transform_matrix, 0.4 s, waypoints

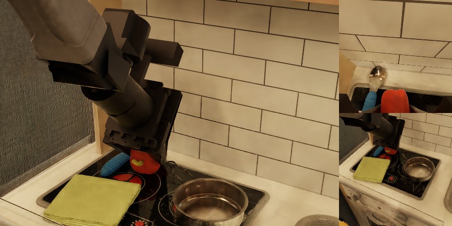R 455 75 21, 72 6 -69, 8 -100 0, 43. Camera -75 -291 390, 77 48 -41, 53 -85 0
matrix: 0.687 0.083 0.722 0.455 0.058 -0.997 0.060 0.075 0.724 0.000 -0.689 0.021; gripper: 0.043

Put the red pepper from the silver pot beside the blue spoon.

matrix: 0.687 0.081 0.722 0.454 0.056 -0.997 0.059 0.073 0.724 -0.001 -0.690 0.020; gripper: 0.054
